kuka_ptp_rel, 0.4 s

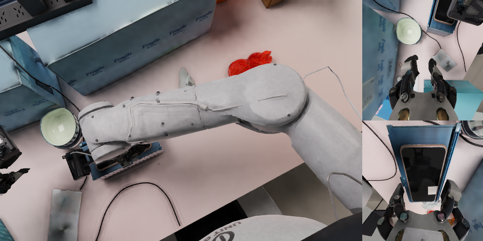R joints -2 -99 -15 -63 -8 -13 70, 378 127 104, 0 10 -100, 100 -4 0, 100. L joints -22 -21 31 -87 26 -57 -26, 429 343 208, 10 -43 -90, -97 -22 0, 26. Camera 238 11 919, 15 -8 -98, -46 -89 0

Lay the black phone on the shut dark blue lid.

R: PTP_REL {A1 3.84, A2 12.98, A3 2.91, A4 -18.41, A5 1.10, A6 7.87, A7 -1.07}
R: GRIP(99.7)
L: GRIP(25.6)
